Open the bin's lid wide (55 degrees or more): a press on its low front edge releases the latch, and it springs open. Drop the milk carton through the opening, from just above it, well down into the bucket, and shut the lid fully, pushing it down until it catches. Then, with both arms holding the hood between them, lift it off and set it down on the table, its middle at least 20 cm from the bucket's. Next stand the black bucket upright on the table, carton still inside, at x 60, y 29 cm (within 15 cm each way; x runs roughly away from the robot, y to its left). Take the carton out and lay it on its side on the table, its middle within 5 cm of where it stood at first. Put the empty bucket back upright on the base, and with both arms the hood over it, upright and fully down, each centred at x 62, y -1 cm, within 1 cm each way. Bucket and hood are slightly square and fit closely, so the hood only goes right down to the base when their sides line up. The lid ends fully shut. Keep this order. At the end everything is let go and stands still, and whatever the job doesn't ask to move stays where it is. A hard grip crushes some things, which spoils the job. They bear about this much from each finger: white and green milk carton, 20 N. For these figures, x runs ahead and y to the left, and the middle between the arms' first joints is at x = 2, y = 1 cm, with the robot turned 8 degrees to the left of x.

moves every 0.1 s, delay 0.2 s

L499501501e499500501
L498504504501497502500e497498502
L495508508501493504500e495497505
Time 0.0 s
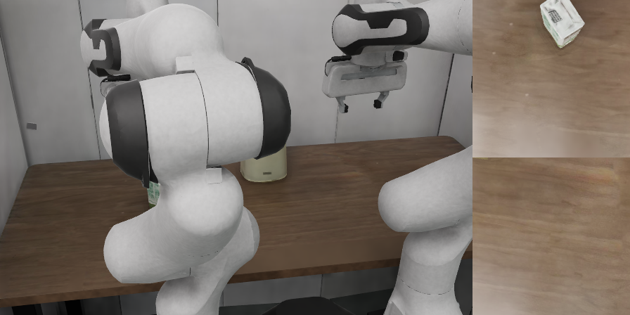C528 R576622544499600500595501530078e611561429 L458621509499600499596501527079e491561393

L492513513502489506500e491495509
L490521518502486509500e487492513
L490527523503484510500e482490518
L492532528504482511500e479488522
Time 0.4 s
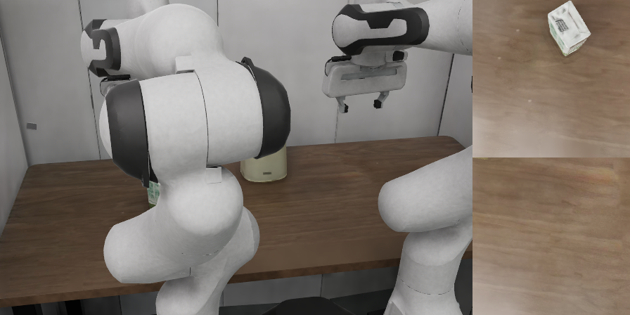C528 R576622544499600500595501530078e611561429 L457622511496600502594503533079e490561394

L494535531506481511500e478487525
L497536532508481510500e478487528
L501536532509482509500e480488529
L505536531510483507500e481489529
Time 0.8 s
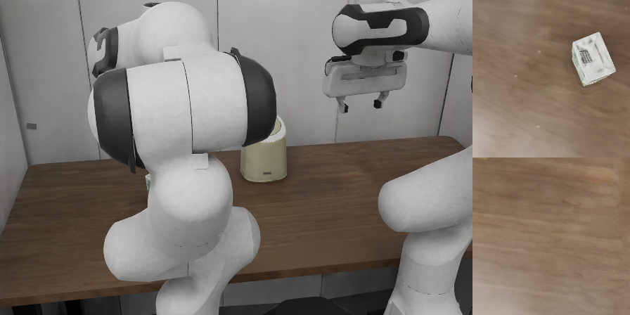C528 R576622544499600500595501530078e611561429 L455628518484599507586510550079e486559398

L509535529511484506500e483490529
L512534527511486504500e485491528
L515532524511488503500e487492527
L516529520510490501500e489493525
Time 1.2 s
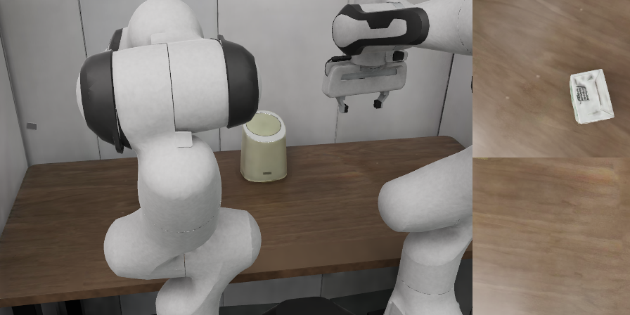C528 R576622544499600500595501530078e611561429 L456637527475596515575509565079e482556405

L515526516509492500500e490495522
L513522512507494500500e492496518
L509517508504496500500e494497514
L505513504502497500500e496498510
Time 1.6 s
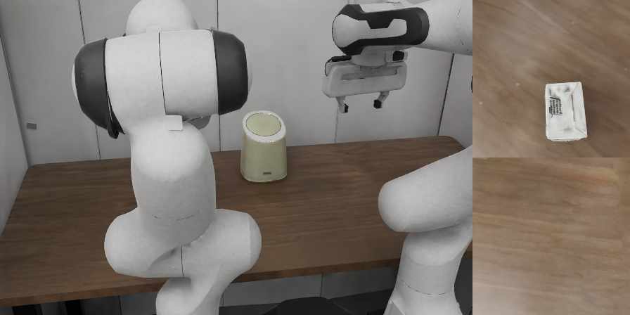C528 R576622544499600500595501530078e611561429 L461643533473593523568502573079e479554411

L502509503
L500508502
L500507501
L500507501
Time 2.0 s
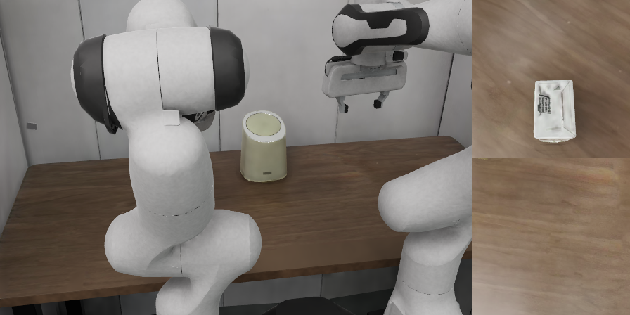C528 R576622544499600500595501530078e611561429 L462645534473593525567500575079e478554413

L501507501
L501506501
L501504501
hold
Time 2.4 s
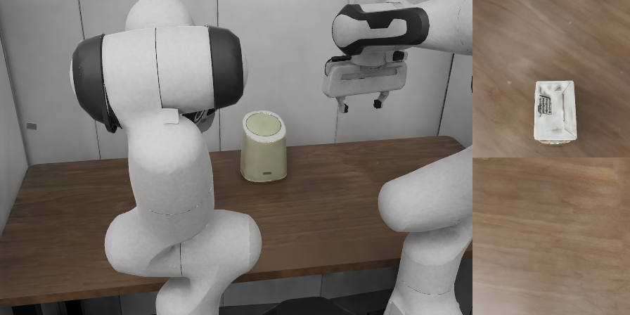C528 R576622544499600500595501530078e611561429 L462646535472593525566500575079e478553413

hold
L499498500
L499498500
L499498500
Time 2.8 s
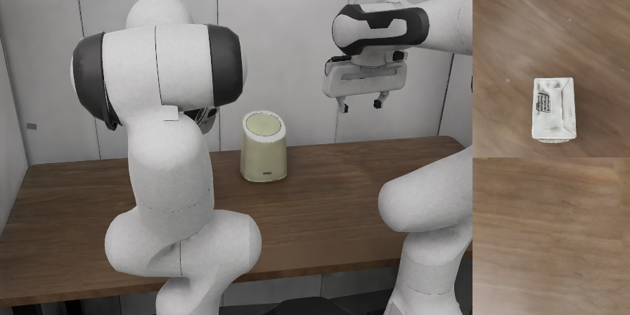C528 R576622544499600500595501530078e611561429 L463648535472593524566500575079e478553415

L500498500
L500498500
L500498500
L500498500
L500498500
R490503505503501501495 L495507504
R481506509506502501495 L491516508
R460514518512504503495 L483534516
R443522524515505504495 L476552523
R429530528518506505495 L474558523
R424534530518507506495 L476557522497498499500
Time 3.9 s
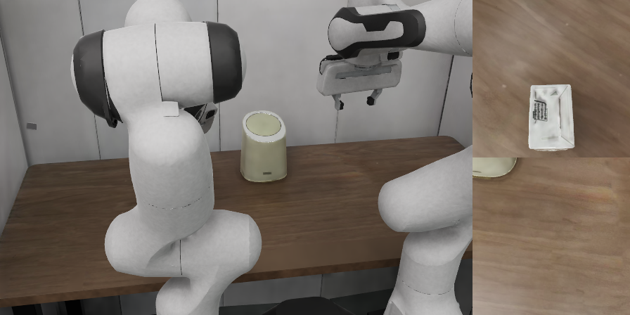C528 R571622548498600510596499529066e610561430 L461650537472592527567499574079e477553419

R423536531518507507495 L480549520497498500500
R424535532518507507495 L483541519
R428533532518507506495 L486533516
R434531534518507505495 L487529513
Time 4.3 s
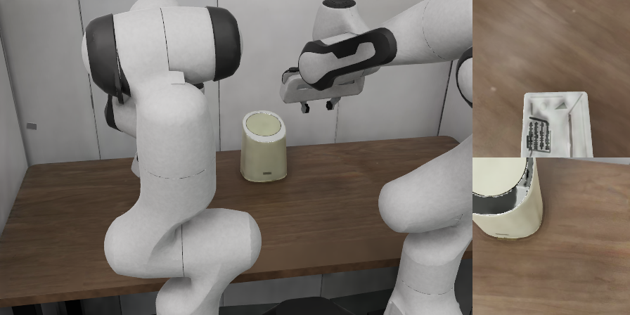C528 R549628557494595532597498523055e605557437 L455665541472593525566500575079e476552435

R450526530514506503495 L489520510
R463519526510504503495 L491512507
R479511519505503502495 L493506505500499500495
R490504514502502501495 L494503504501499500495
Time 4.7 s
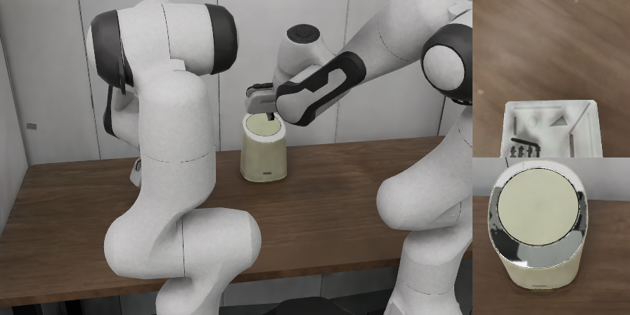C528 R531636564492587549598499518047e595554447 L453672544472593524566501575079e475553444

R496502509501502500495 L494502503501499500495
R498501506500501500495 L494503502501499500495
R498502504500501500495 L495503502500500500495
R499503503500501500495 L497503502500500500495
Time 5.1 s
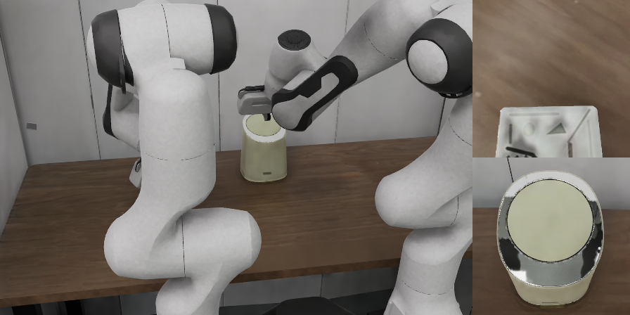C528 R526638567491585552599500516024e591553452 L453673545472593524566500575071e475553446

R499504503500501500495 L500503502500500500495
R499503503500500500495 L501502502500500500495
R499502502500500500495 L502500501
R499501502500500500496 L502499501500500500496
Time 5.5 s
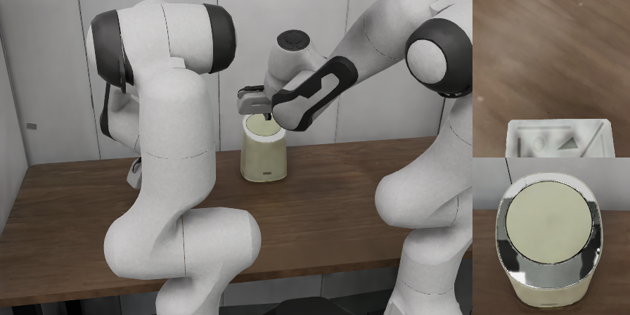C528 R526638568492585553599500515011e590553453 L451674545472593525566500576054e475554447

R499500501500500500495
R499500500500500500496
hold
hold
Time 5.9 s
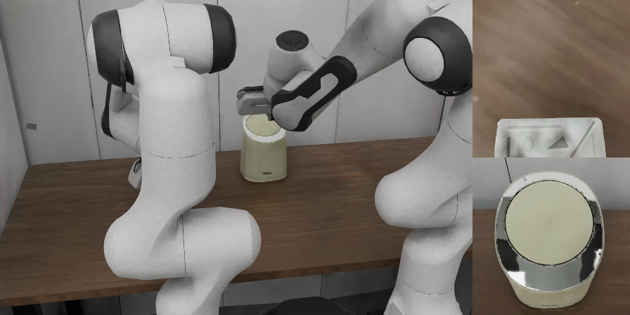C528 R526639569492585552599500515001e590553454 L452674546472593525566500575049e475554448

hold
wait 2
R501499499500500500509 L500499499500500500495
L500499499500500500495
L500499499500500500495
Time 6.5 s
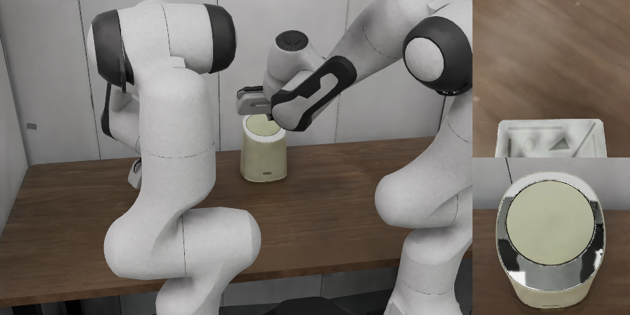C528 R526639569492585552599500515000e590553454 L452674546472593525566500575050e475554448

L500499499500500500495
L500499499500500500495
hold
hold
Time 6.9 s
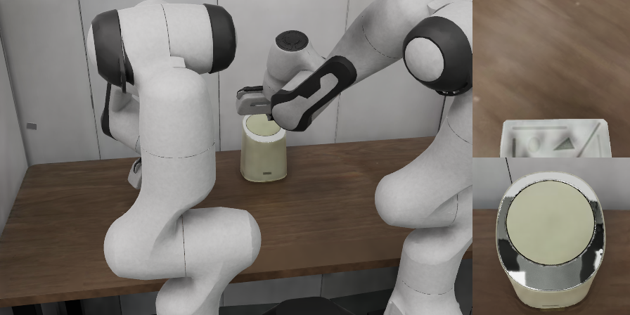C528 R526639569492585552599500515000e590553454 L452674546472593525566500575042e475554448

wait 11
L500501498
R498506512497499499500 L500501498
R496512525494498499500 L500501498
R493520543490497498500
R489528559486497498500
R486534570484496498500
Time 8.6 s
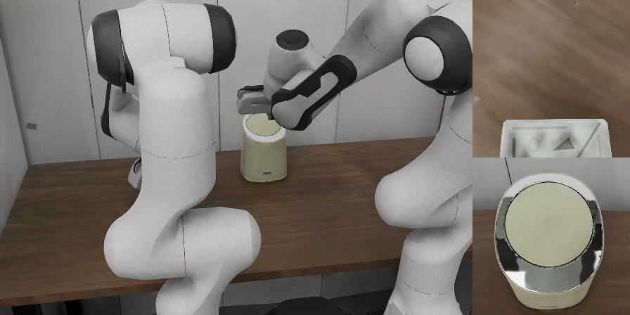C528 R526638570492585551599500516000e590553456 L452674546472593525566500575041e475554447

R484537576484496498500
R485540563486496499500
R488540548489497499500
R491534530493498499500
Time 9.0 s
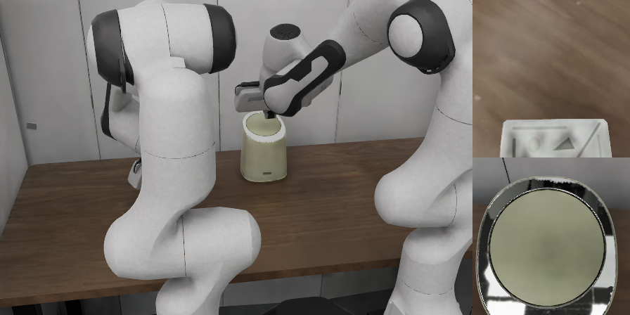C528 R525643582493590542598499518000e589553472 L452674545472593525566500575041e475554447

R494527518497499499500
R497519511
R498515508
R497514507
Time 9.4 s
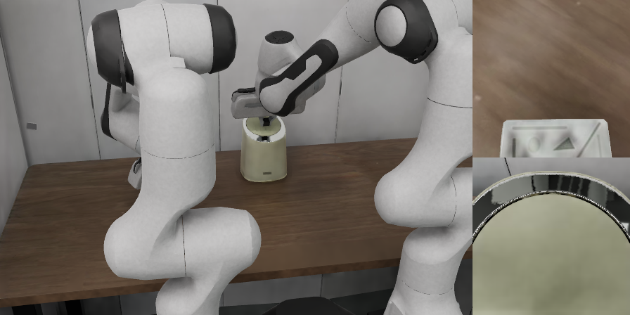C528 R522654592493594533598500521000e588556490 L452674545472593525566500575041e475554447

R497516507
R497519507
R496521506
R496519506
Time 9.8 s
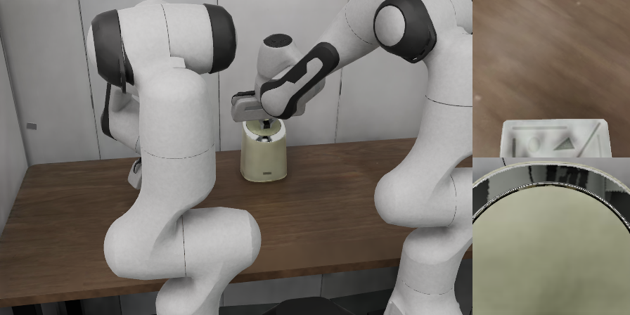C528 R523656592494594534598499521000e588557492 L452674545472593525566500575041e475554447

R496515505
R496512505
R496511505
R496511505
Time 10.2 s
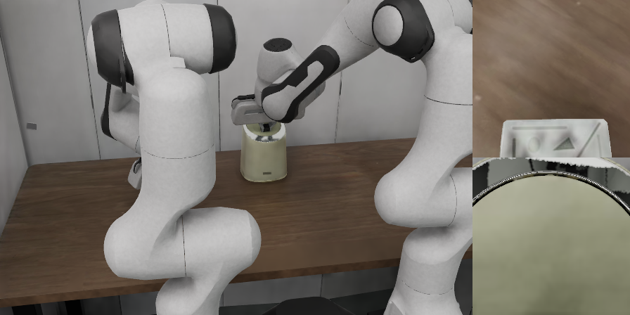C528 R523658592494594534598499521000e588557494 L452674545472593525566500575041e475554447

R496511505
R497500501 L500487500
R498489497 L501474500
R503478487 L511453503500503500500
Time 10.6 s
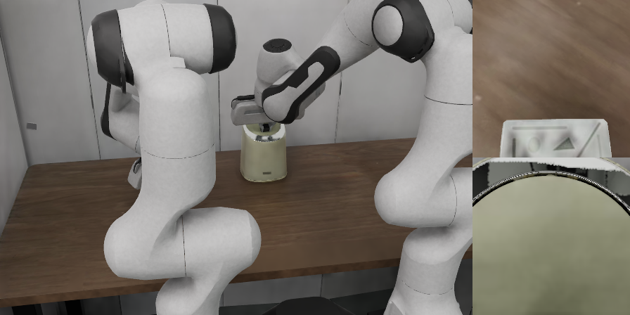C528 R522658593494594534598499520000e588557494 L452674545471593525566500576041e475553446

R506467478 L523435507500506500500
R521459461499496501500 L547435513500511500500
R537455446500493499500 L565441518501515500500
R553460456503483499500 L578454521500518499500
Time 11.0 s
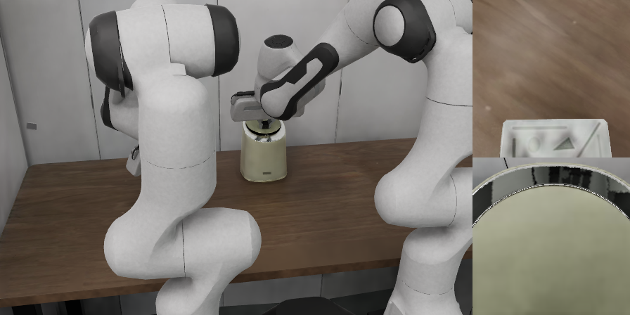C528 R522656592492594534598501520000e588557492 L451665546471593525566500575041e476552440

R562466471505476499500 L583466524500520499500
R552477484505480500500 L559481520499515499500
R549483498505476502500 L558483522499515499500
R545487505505472504500 L560482524498515499500
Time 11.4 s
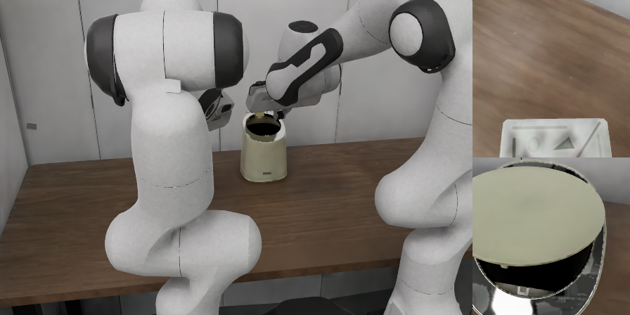C528 R533643583486593533593501536000e591552472 L473648550475592532578499562041e479552429

R543487511506467505500 L571477527498518499500
R545485515506464506500 L581475531498520500500
R539482516506463507540 L586475533498521500500
R531479516504463507540 L587477534498520500500
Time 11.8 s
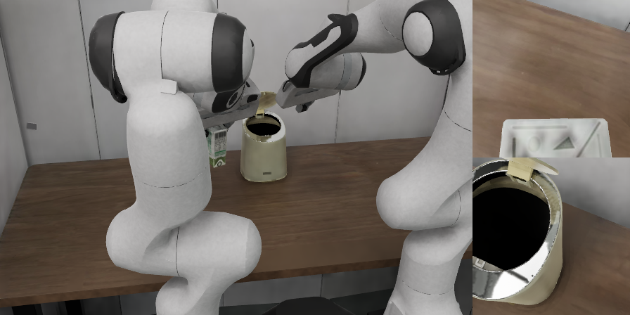C528 R548640586474591533580501560000e596552467 L490641554480591536587499550041e480552429

R520475518504462509540 L584479538499520500500
R513475522503462510540 L583480540501520500500
R507477527503462511531 L560486548509515502500
R504481532502462511514 L539493553516510504500
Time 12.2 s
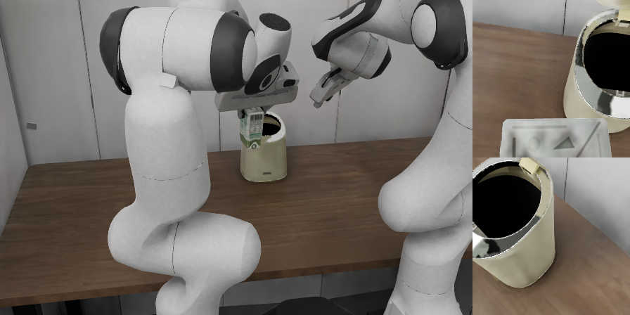C528 R560637590462589526557501582047e600552468 L511632560485590540594500534041e482552432

R501484535502462511500 L517501557523506506500
R500485538502462511500 L505508556527502505500
R499486537502464511500 L502516552526501504500
R500485536502466510500 L502521547524501502500
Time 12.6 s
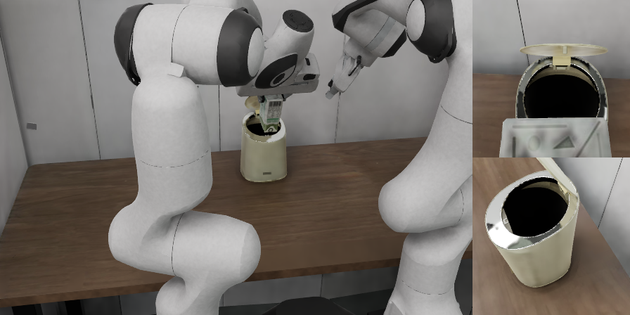C528 R565630595448585510522502597078e601552476 L524626571487583555598502521041e484552440

R500487530502474509500 L504522541517502500500
R499489524501481508500 L506522536511502499500
R497490516501489507500 L508516528506502498500
R496491509501493507500 L509511521503502498500
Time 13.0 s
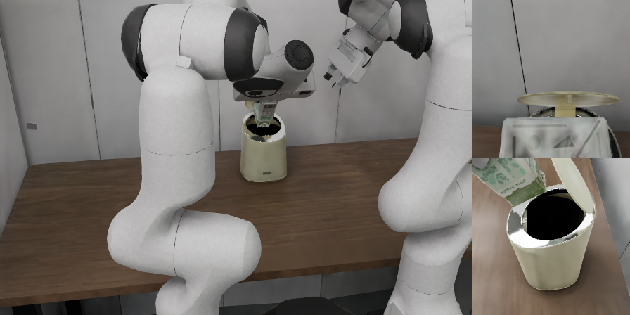C528 R567628604443581491487502599078e598556491 L521631582481564575597503522041e486554450

R496490505501496507500 L510507515502502498500
R496490503501497507500 L509504512501502498500
R497490502501497506500 L509504510501502497500
R497491502501497506500 L508505510501502497500
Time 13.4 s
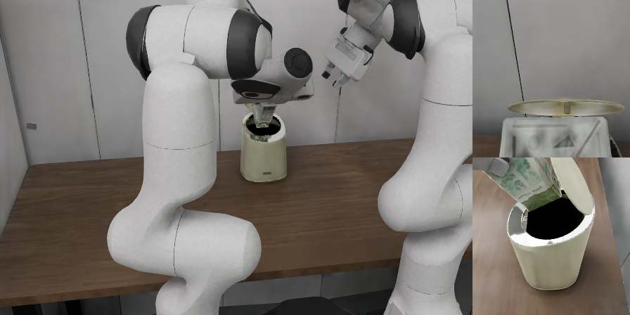C528 R567628606443581488482502598078e597557496 L521633586481561577597503522041e486556455

R498493502501498505500 L507506509
R498496503500499503500 L505506507
R498499502 L503504505
R497501501 L501501502
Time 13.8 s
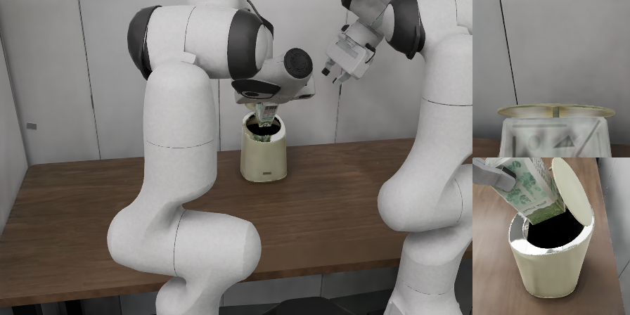C528 R567625606439578487480500598078e597558496 L523634588483561578598500521041e486556456

R497502501
L499497498
L499497498
L499498497
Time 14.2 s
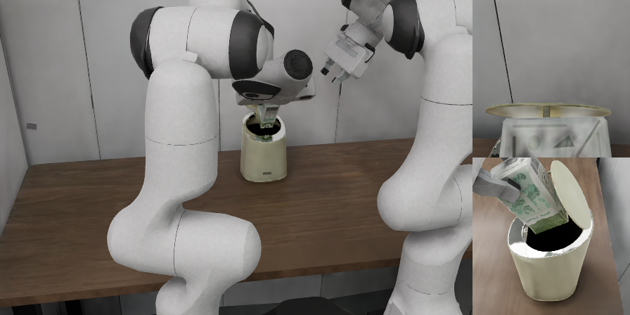C528 R566626607439578487479500598078e597558497 L524635589484561577598500520041e487557458

R502499500 L499498497
L499498497
L499498497
L499498497
L499498497
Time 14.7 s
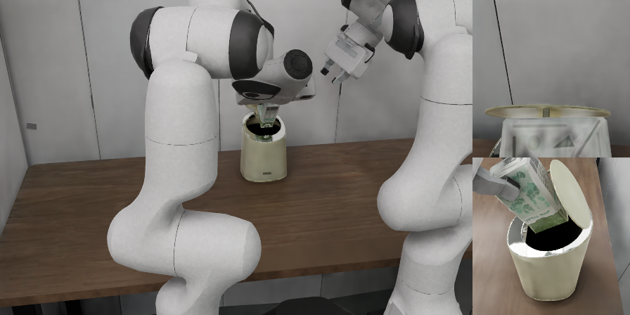C528 R566626607439578487479500598078e597558497 L524635589484561578598500520041e487557458

L499499497
L499500497
L499501497
L499502497
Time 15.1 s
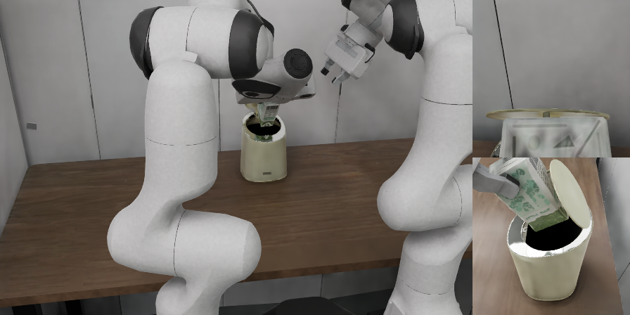C528 R566626607439578487479500598078e597558497 L524634589484561578598499520041e487557458

L499502498
hold
hold
hold
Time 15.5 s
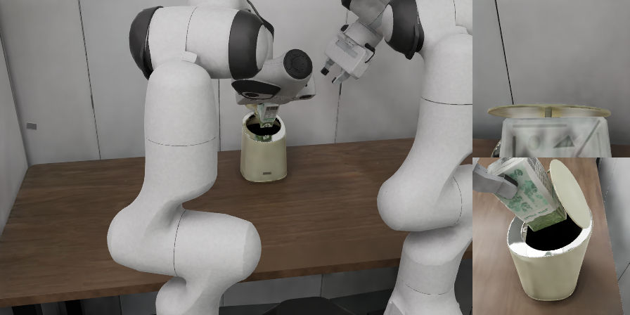C528 R566626607439578487479500598078e597558497 L523634589484561578598500520041e487557458

hold
L500506504
L501512508498500500500
L501519512496500500500
L502525517495500499500
L503529521490500498500
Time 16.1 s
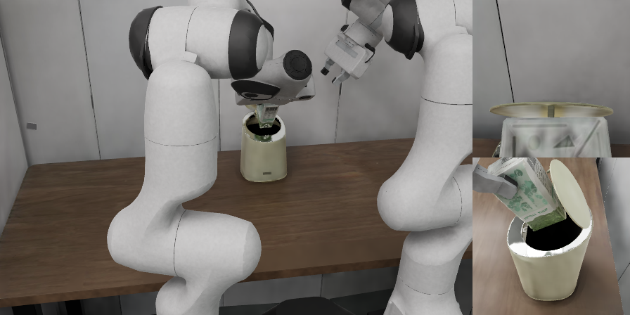C528 R566626607439578487479500598078e597558497 L523635588484561578598500520041e487557458

L503531526486500497500
L504530529483501496500
L504529529481502495500
L505529527481502495500
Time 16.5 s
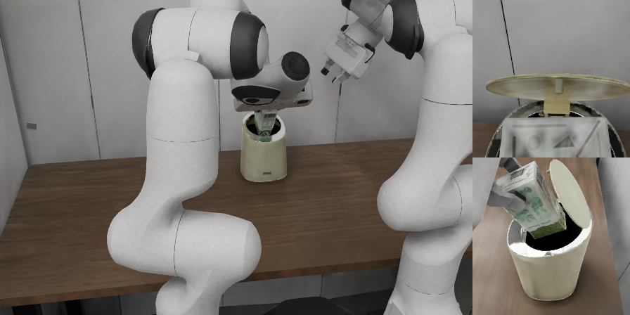C528 R566626607439578487480501598078e597558497 L522642590483568572597500522041e487558462

L505530524480503495500
L505528521482502496500
L506526518483502496500
L507520515487502497500
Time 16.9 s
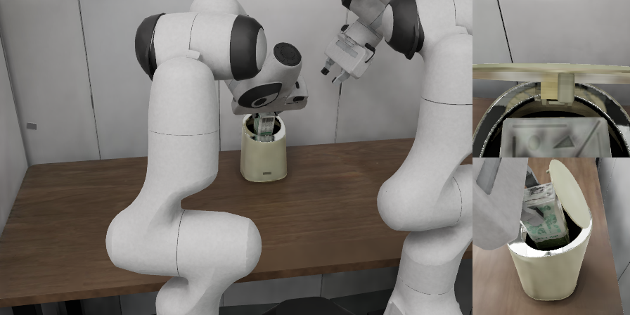C528 R566625607439578487480501598078e597558497 L521648595487580558598500522041e487562469

L508516513490502498500
L508511511493502498500
L508508509495501498500
L507507508495502499500
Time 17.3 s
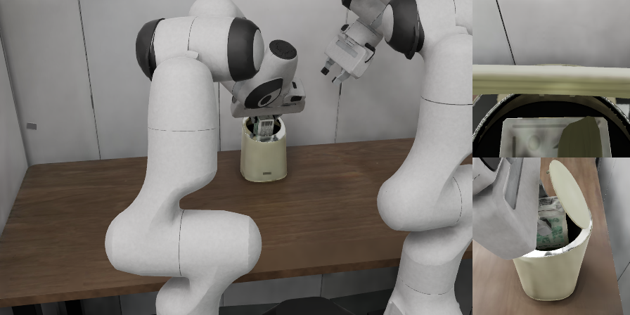C528 R566625607439578487480500598078e597558497 L521653597488586550598500522041e486564473

L506507507496502499500
L506507507496502499510
L506506507497501498510
L504505506497501499508
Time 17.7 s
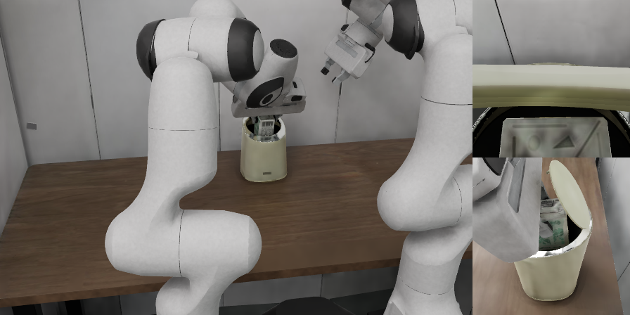C528 R566625607439578487480500598078e597558497 L521653598489587549598501521042e486565474

L502503504
hold
hold
L499491491
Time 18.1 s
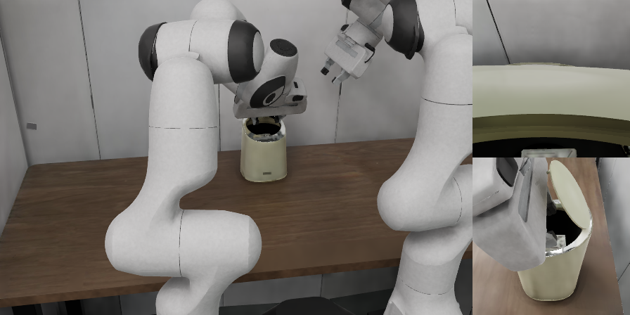C528 R566625607439578487480501598078e597558497 L523655600490588546598500520050e486566477

L498484484
L499474474
L498465463
L496461447
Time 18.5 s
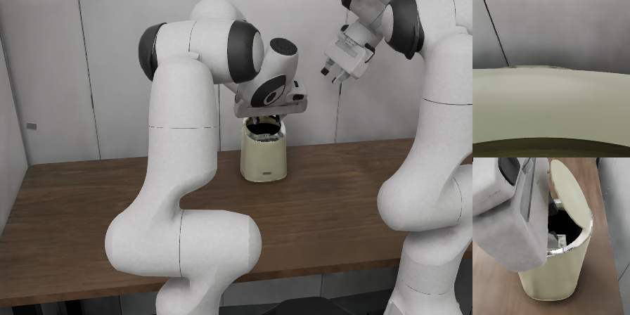C528 R566626607439578487480501598078e597558497 L523654600491588546598499520050e486566476

L494460434
L483464421498496500528
L472468413495492499528
L455479426489483495517
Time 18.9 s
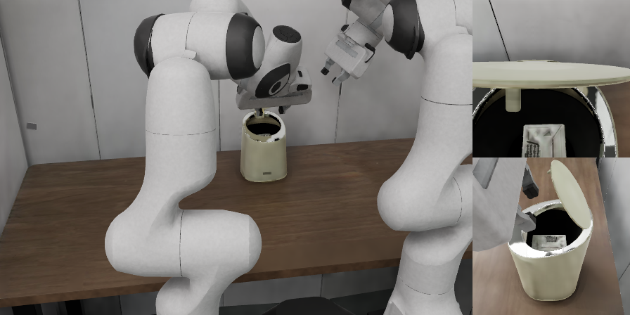C528 R566625607439578487480501598078e597558497 L525644591492589546598498520056e486560466

L442488442484476492500
L436497462481471489500
L436504479480469488500
L442509491480468486500
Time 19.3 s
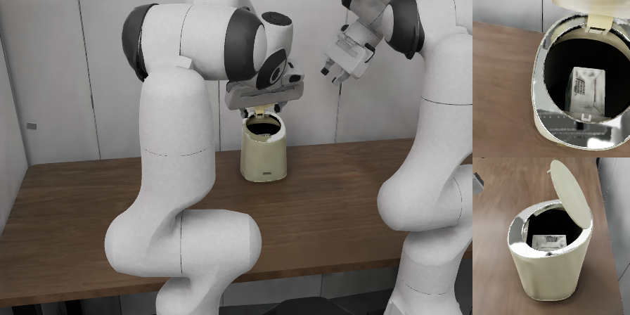C528 R566625607439578487480501598078e597558497 L515637572492594532593496536079e485554449

L449510499480468485500
L459511507482466484500
L467513514483464483500
L477517520485462483500
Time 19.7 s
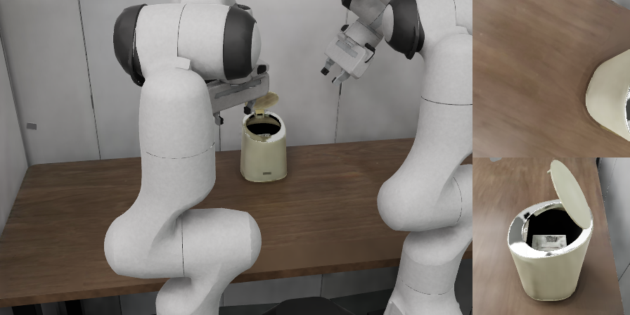C528 R566625607439578487480501598078e597558497 L498638567500600509578494563078e483554449

L483520524486461483500
L492522529488461482500
L497523532490460482500
L502523534491460482500
